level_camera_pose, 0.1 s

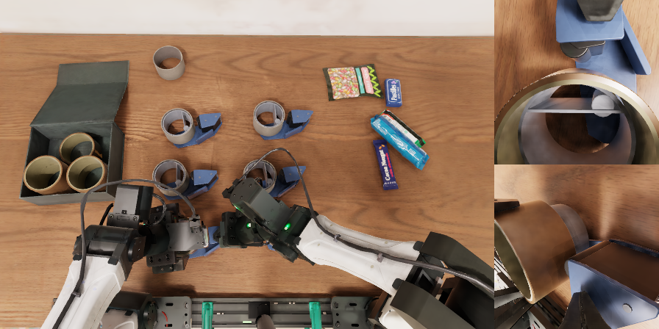R -58 713 84, -70 71 -6, 71 70 4, 0. L -137 717 83, 36 92 17, 15 12 -98, 86. Camera 777, 1 94 33, 100 -1 0
R486678271430571494571570504000 L466679271536592517515512402086

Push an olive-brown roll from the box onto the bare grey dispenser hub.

R487681270433574494574567502000 L466681274532594511515506401069
